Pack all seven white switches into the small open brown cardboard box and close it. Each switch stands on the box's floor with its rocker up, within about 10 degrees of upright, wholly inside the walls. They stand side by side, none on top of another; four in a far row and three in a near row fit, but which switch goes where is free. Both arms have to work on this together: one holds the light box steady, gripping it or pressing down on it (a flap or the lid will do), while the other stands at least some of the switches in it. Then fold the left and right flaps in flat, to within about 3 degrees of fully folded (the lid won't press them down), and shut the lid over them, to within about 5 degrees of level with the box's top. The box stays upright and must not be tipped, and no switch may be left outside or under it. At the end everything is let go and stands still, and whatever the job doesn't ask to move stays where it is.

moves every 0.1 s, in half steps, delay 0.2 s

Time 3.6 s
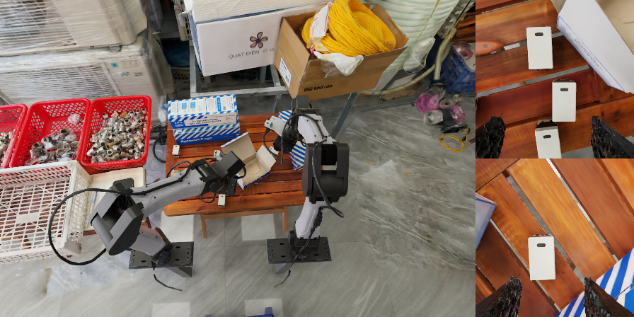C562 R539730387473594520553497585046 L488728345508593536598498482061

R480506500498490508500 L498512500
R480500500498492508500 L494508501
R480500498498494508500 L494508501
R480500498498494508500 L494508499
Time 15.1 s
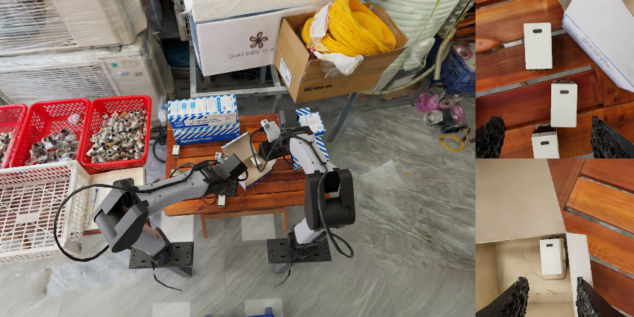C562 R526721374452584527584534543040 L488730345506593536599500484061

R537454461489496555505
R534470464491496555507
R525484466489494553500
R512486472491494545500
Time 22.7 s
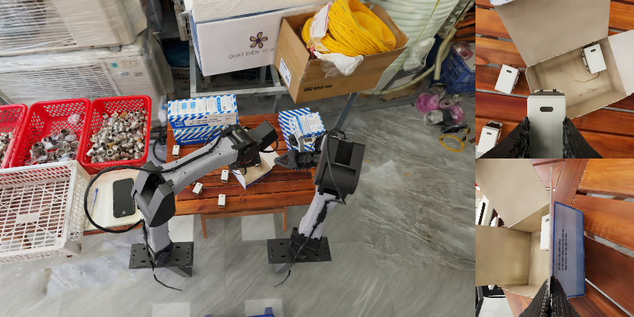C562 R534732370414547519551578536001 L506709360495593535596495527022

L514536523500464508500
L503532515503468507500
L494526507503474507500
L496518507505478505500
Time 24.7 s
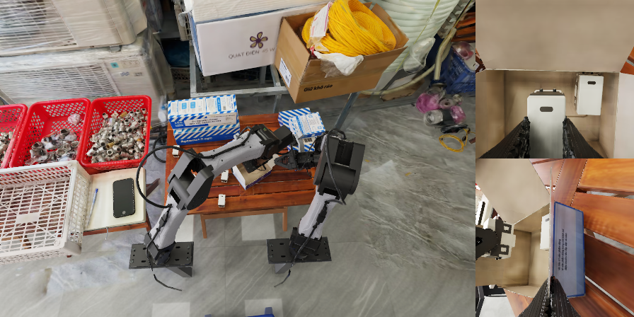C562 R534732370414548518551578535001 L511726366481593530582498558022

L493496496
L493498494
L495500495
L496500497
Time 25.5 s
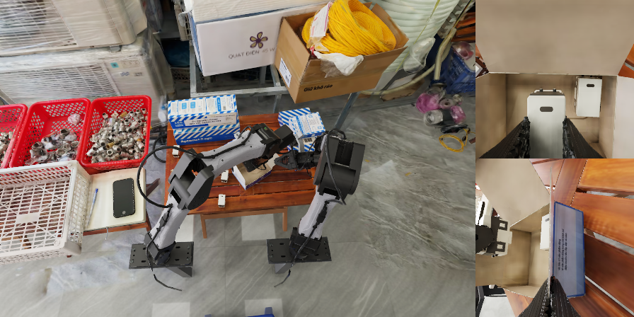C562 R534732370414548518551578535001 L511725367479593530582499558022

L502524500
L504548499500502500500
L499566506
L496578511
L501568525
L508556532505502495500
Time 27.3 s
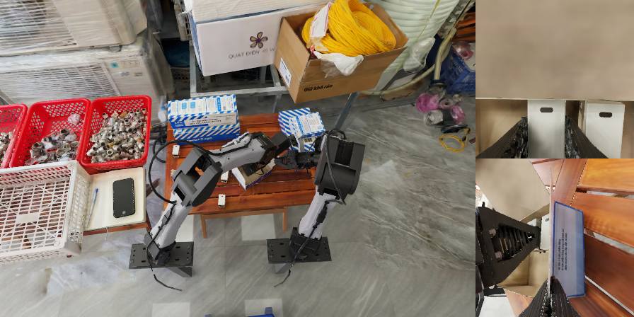C562 R534732370414548518551578535001 L510740370480593530582499557033

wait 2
L498496498500500500504
L497490495
L497482495
L497474495
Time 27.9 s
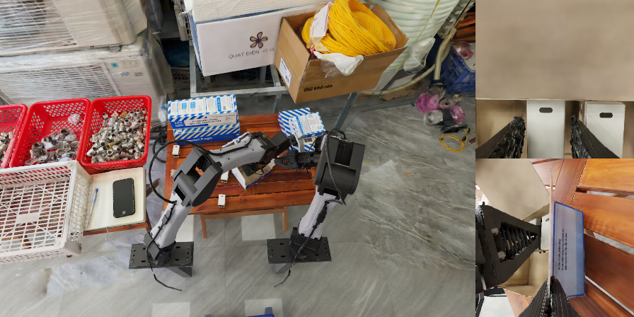C562 R534732370414548518551578535001 L510740370480593530582499557036

L495450497
L495426497
L480390500502510502500
L461366502503518507500
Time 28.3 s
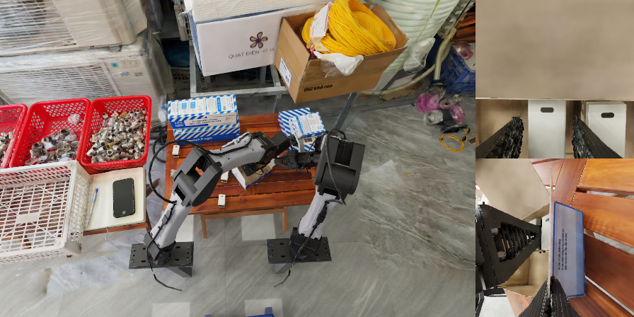C562 R534732370414548518551578535001 L510738370479593530582500557036

L429356506502524511500
L410346512504528511500
L427378509505522507506
L425406505504522509506
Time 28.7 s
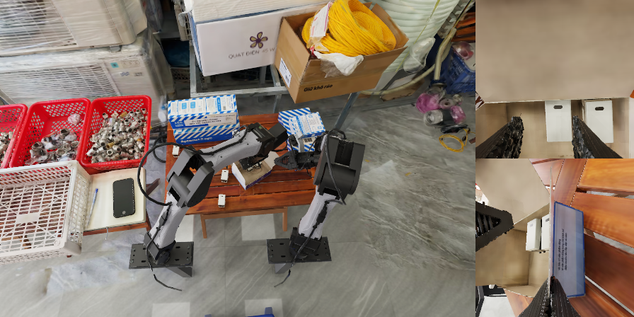C562 R534732370414548518551578535001 L504725372479592532587503550036

L422434500502524511500
L414446499500524512500
L406448509504522509506
L410448518507524506506
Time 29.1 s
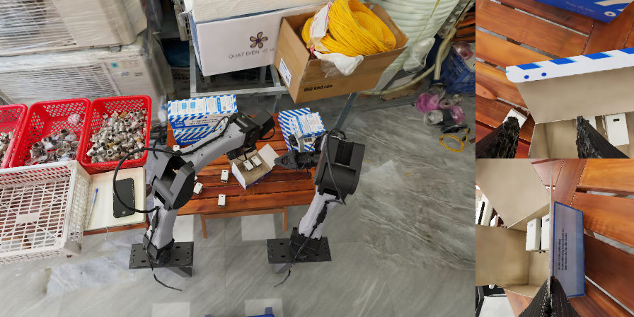C562 R534732370414548518551578535001 L492717374477592533591508541042

L417456518509526504500
L422464523512526502506
L423474525512528502506
L429476528512528502500
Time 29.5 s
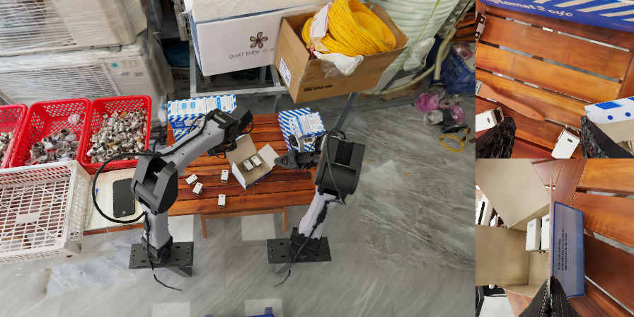C562 R534732370414548518551578535001 L475715375474591533594515531051

L430482531514528501507
L434488531515530499506
L439492528515528499500
L445498531515530497500
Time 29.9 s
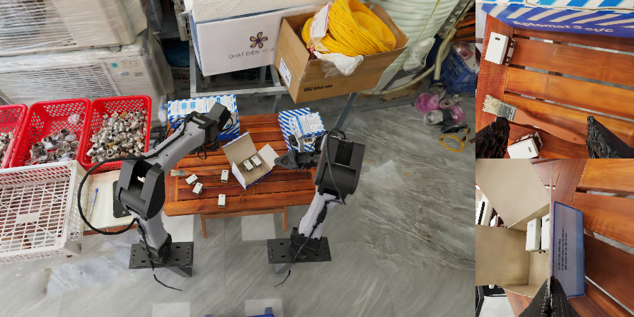C562 R534732370414548518551578535001 L461718377473590534595520523058

L450504535517530497500
L454506534517530495500
L466506536517530495500
L481500535520528494500
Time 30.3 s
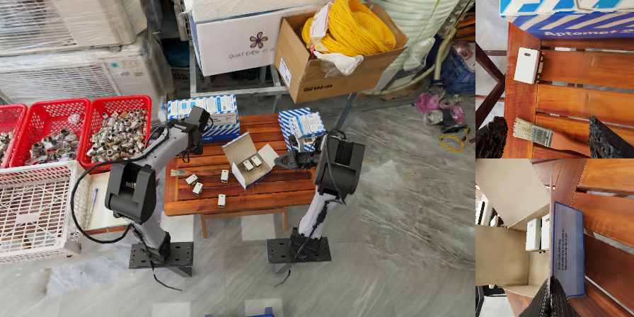C562 R534732370414548518551578535001 L448725379473590535596524513058

L491496535520526494500
L497490532520522492500
L500484531520518492500
L506480530520514492500
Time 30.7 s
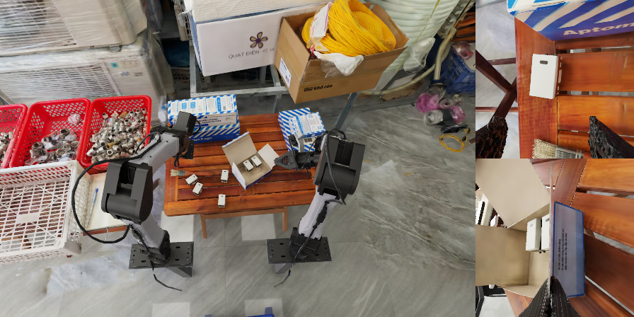C562 R534732370414548518551578535001 L442731380474589537596526503058

L509478526518512491500
L509480524518510490500
L508484520516508491500
L507486518514508491500
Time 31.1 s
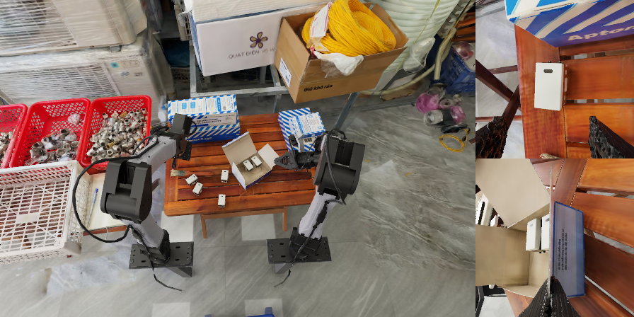C562 R534732370414548518551578535001 L440732382476588540596527500058

L508486520514508491500
L510482520514508491500
L512482519514506491500
L515480517514506491500
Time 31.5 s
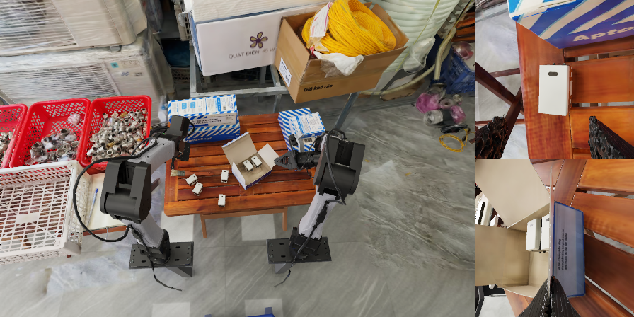C562 R534732370414548518551578535001 L438734382476588541596528498058

L515480515512504490500
L515478515512504490500
L515478515512504490500
L514478513512502490500
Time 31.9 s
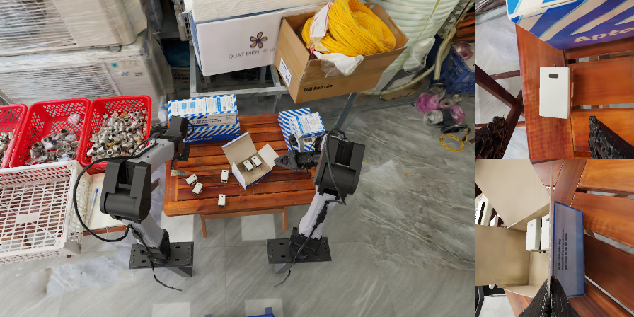C562 R534732370414548518551578535001 L439734382477587543596527497058

L508480510509502494500
L505482507507500495500
L501490504
hold
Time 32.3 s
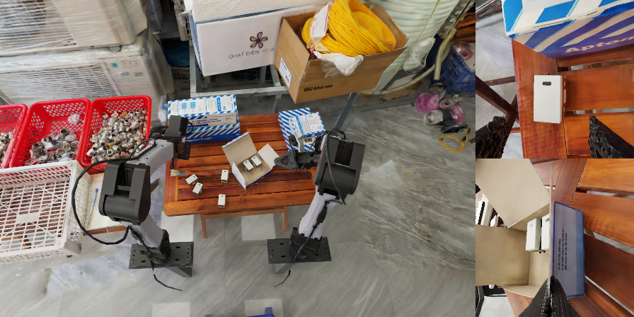C562 R534732370414548518551578535001 L440732384480586546597524497058

hold
hold
L496514501
L491530504
L491530502
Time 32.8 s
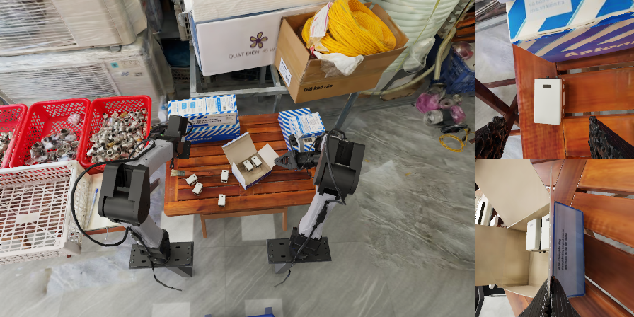C562 R534732370414548518551578535001 L440732384481586547597523497058

L496526501
L502522502
L502522500
L501524496493504503500
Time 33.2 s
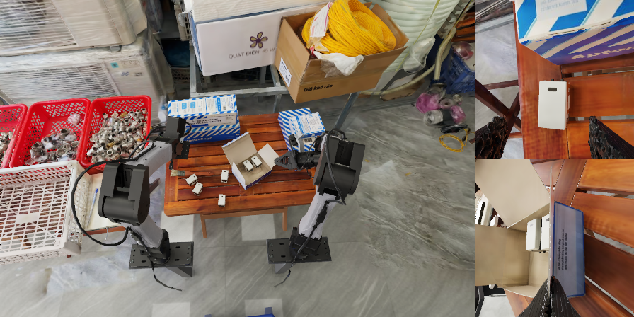C562 R534732370414548518551578535001 L439733385481585549597523499058

L501524496493504503500
L497536495493502503500
L495544495
L493540496
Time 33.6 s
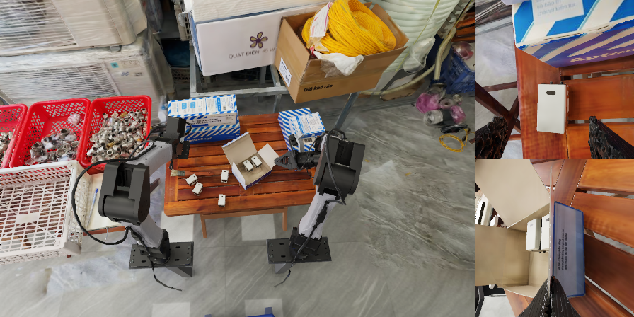C562 R534732370414548518551578535001 L439735385481586548597523497058

L492530500
L494514507
L499508506
L499504504
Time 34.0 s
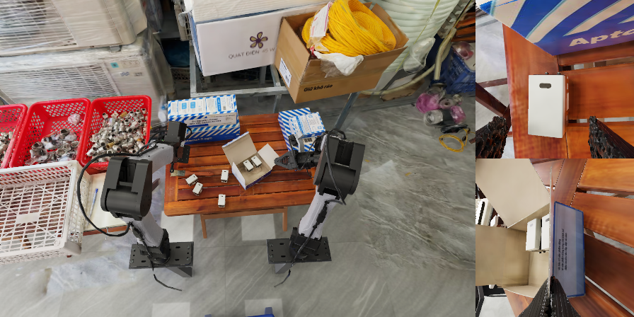C562 R534732370414548518551578535001 L438740384480586547597524497058

L500504502
L500506500
L498506498
L498504498498500500460
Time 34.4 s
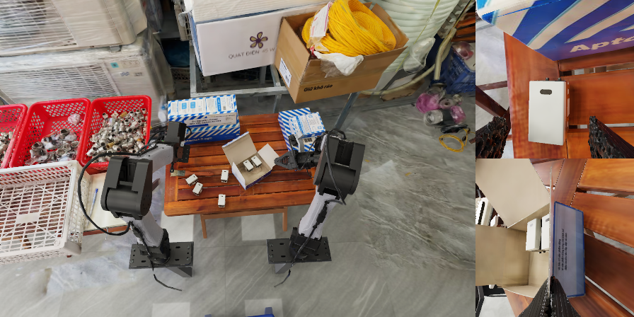C562 R534732370414548518551578535001 L438740385480586547597524497058

L498502498498500500460
L500502500500500500476
L500502498498500500491
L498502498498500500492
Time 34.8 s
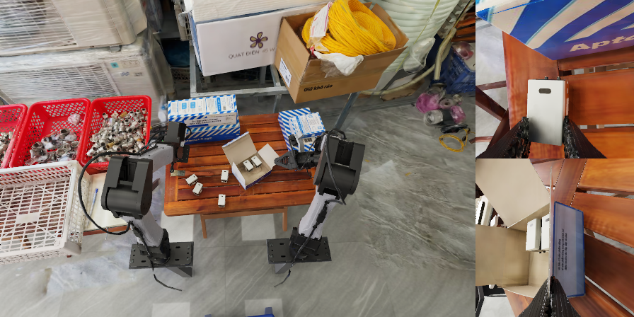C562 R534732370414548518551578535001 L438740385481586547597523497025

L500502498498500500492
L511478496
L522456492500498500490
L544424483498490500490
L562394474500482500490
L575370471506474499490
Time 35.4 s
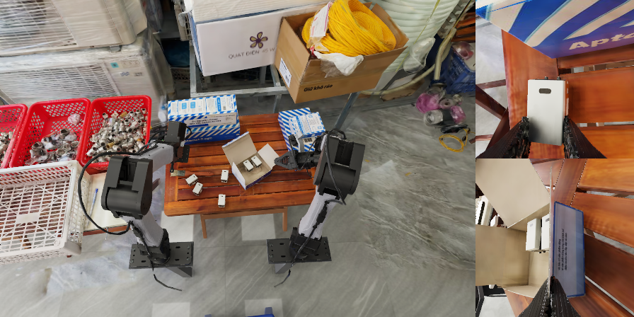C562 R534732370414548518551578535001 L442738383481588544597523496024

L569364463508466502490
L563378450504460503490
L561390441501458504490
L553406439501460506490
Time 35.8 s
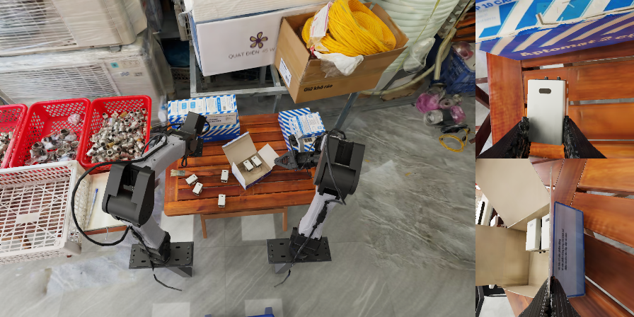C562 R534732370414548518551578535001 L457723382480587545598521502024

L545424442498460508490
L531446447496462509490
L535458448496464511490
L539458447498466512490
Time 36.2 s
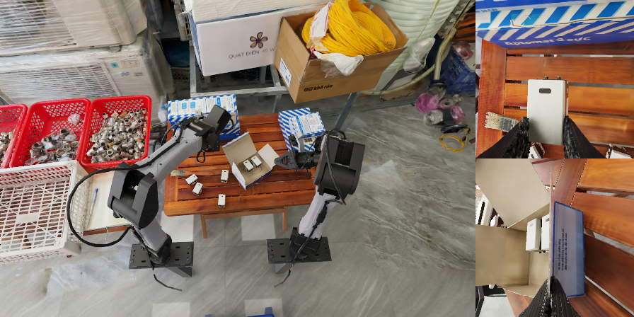C562 R534732370414548518551578535001 L471711376477587544597518515024

L541454451500470510490
L542458454502470511490
L542464454502468513490
L540470455502470513490
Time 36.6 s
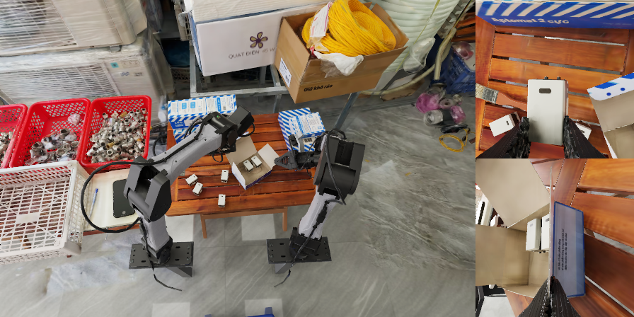C562 R534732370414548518551578535001 L482707371474588539595518524024

L542482454502472513490
L540488453501470515490
L539492457501472515490
L536510463501472515490
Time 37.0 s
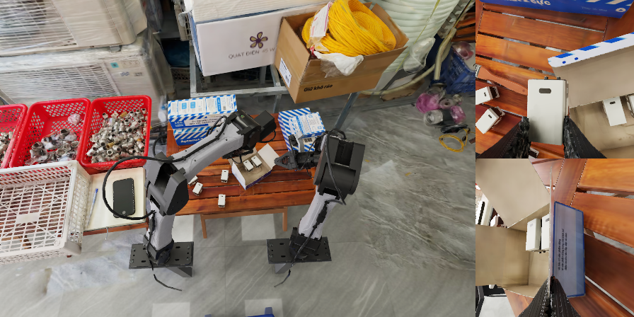C562 R534732370414548518551578535001 L495707367470589535592518534024

L528526463501472515490
L521530468502474513490
L510534473500476510490
L498530479500480510490
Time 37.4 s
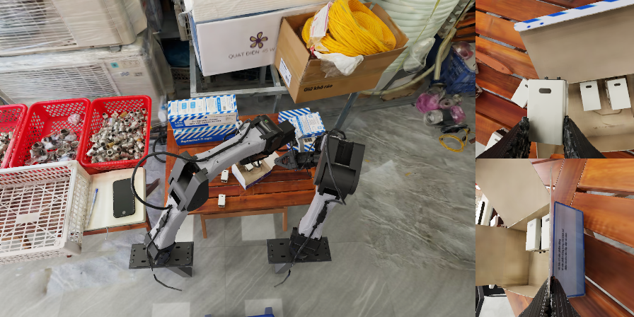C562 R534732370414548518551578535001 L505713364465588532588520543024

L491524486500482508490
L490522488502486509490
L492520490502488509490
L492516490500490508490
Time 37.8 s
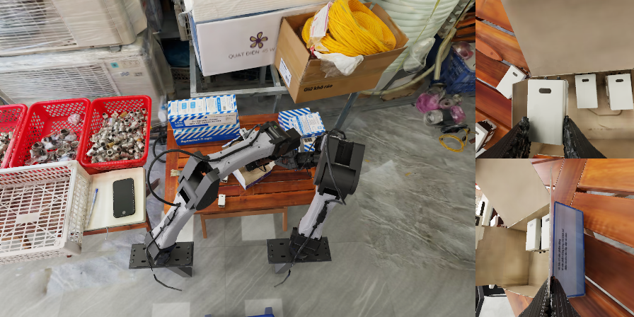C562 R534732370414548518551578535001 L507719363461588529584521550024

L492516490500492508490
L489514492500492508490
L489512494501492506490
L487514493500492508490
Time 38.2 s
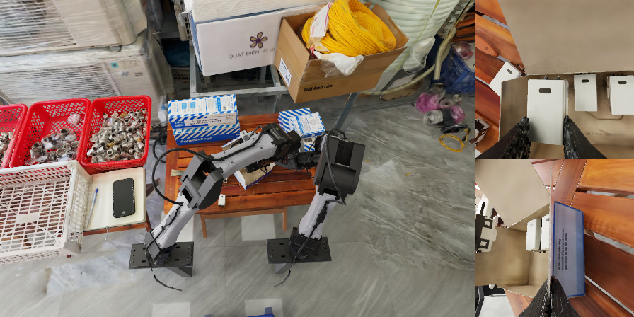C562 R534732370414548518551578535001 L507722363461588528583521552024

L486516491500492508490
L486512491500494510490
L484506489500494510490
L486502491500496508490
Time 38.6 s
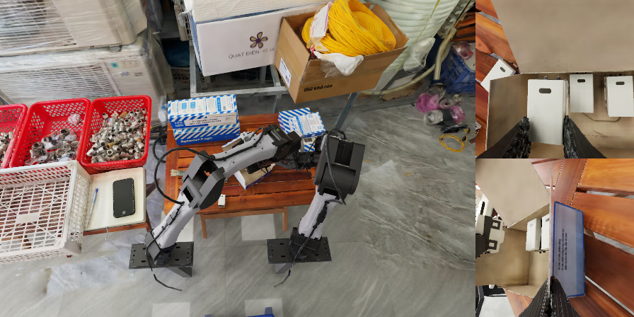C562 R534732370414548518551578535001 L508725363461588527582520554024

L486498491500496508490
L484498489500496508490
L484496489500496510490
L484496491500498510490
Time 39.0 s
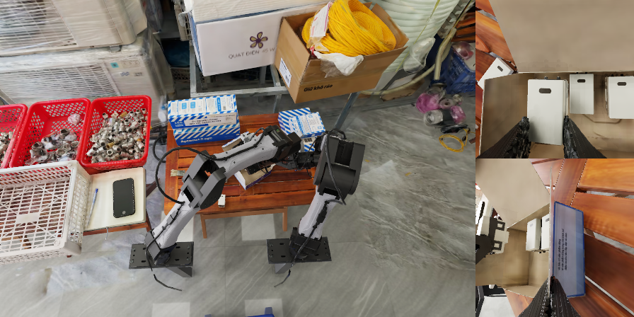C562 R534732370414548518551578535001 L508725363461588527582520554024

L486494491498498510490
L485494495498500510490
L486496497498500508490
L494494501
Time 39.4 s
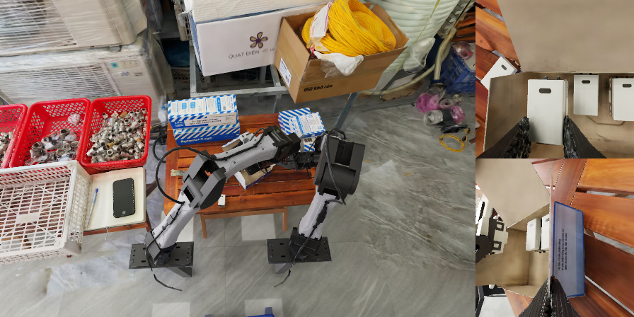C562 R534732370414548518551578535001 L506726362458587525580523556024

L498492502
L500494502
L503496505
L504496503
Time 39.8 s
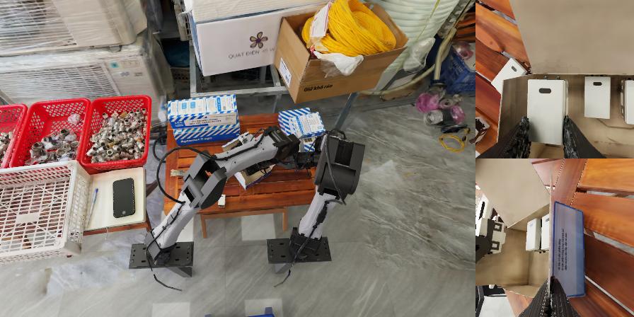C562 R534732370414548518551578535001 L505725362456586525579525556024

L505496503
L504498503
hold
hold
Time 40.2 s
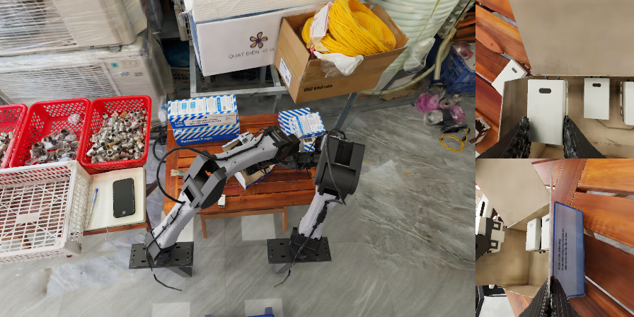C562 R534732370414548518551578535001 L505725362456586526579524556024

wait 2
L505512495
L508524491500502500490
L508524491
L507522493
L507518497
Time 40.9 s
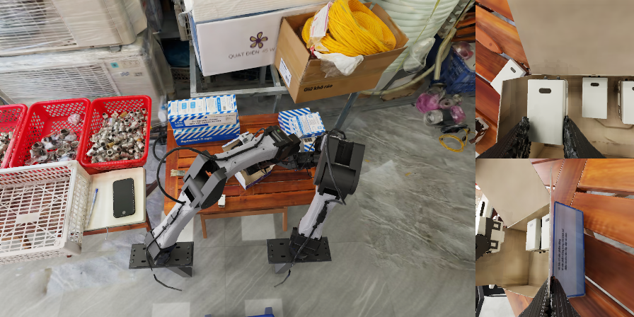C562 R534732370414548518551578535001 L506726361456586525580525555024

L506516499
L506514499
L506514499
L506522499
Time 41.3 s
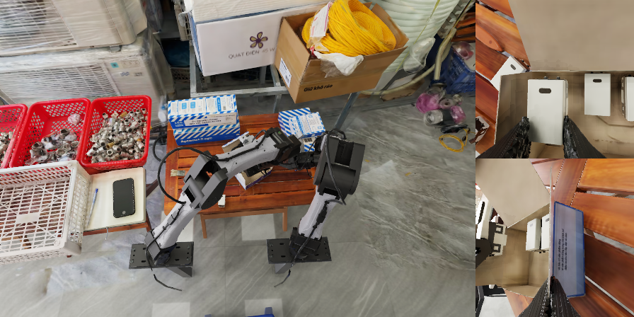C562 R534732370414548518551578535001 L506727361456586526580525555024

L506528499
L504532503
L503532507
L500530510
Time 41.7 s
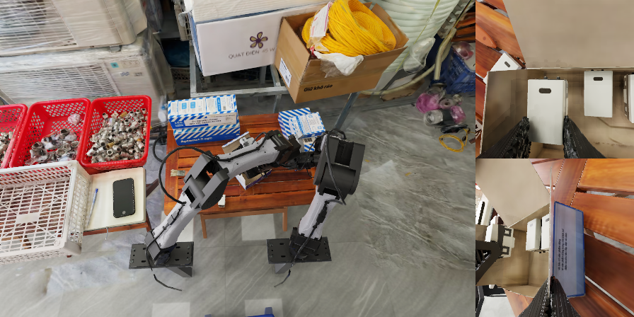C562 R534732370414548518551578535001 L506730361456586526580525555024

L497528514
L507518518
L518510522
L525502528
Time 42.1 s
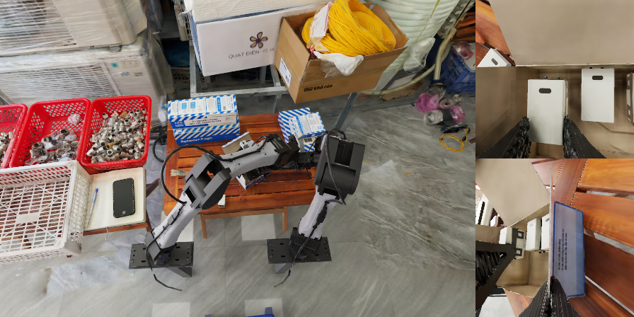C562 R534732370414548518551578535001 L506734361456586526580524555024

L530492531
L523486525
L516492520
L502498511497500505490
